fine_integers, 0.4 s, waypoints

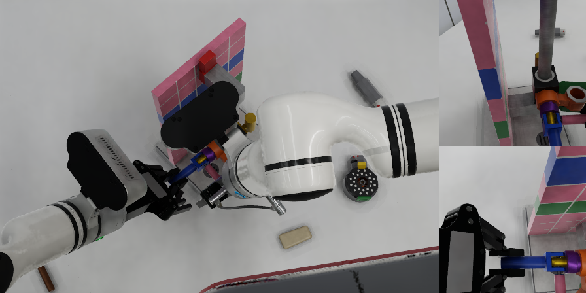R 317 15 103, 24 15 -96, 52 -85 0, 9. L 332 82 106, 39 -59 -70, -85 -52 -4, 12. Camera 100 55 831, 35 -6 -93, -16 -99 0
31698,1523,10315,-29211,-8288,-4212,919,33245,8247,10639,22744,-12942,9779,1155

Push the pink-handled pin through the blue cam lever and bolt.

32056,1785,10455,-29159,-8307,-4321,0,33237,8266,10617,22736,-12939,9773,0
